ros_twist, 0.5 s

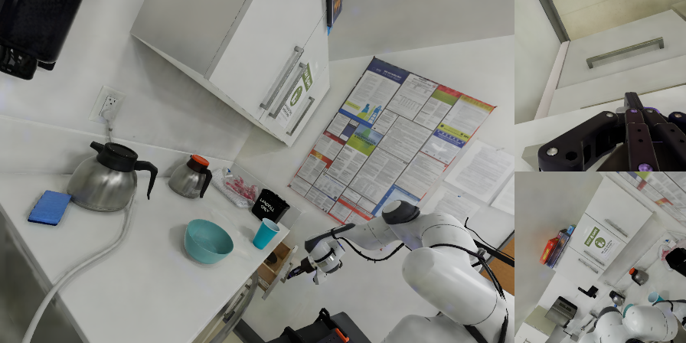R 498 -412 -138, 32 5 -95, -14 99 1, 0. Camera 54 670 431, 71 -69 -15, -53 -66 53

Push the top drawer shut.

twist: {linear: {x: 0.097, y: 0.049, z: 0.000}, angular: {x: 0.00, y: 0.00, z: 0.00}}
gripper: {position: 0.000}
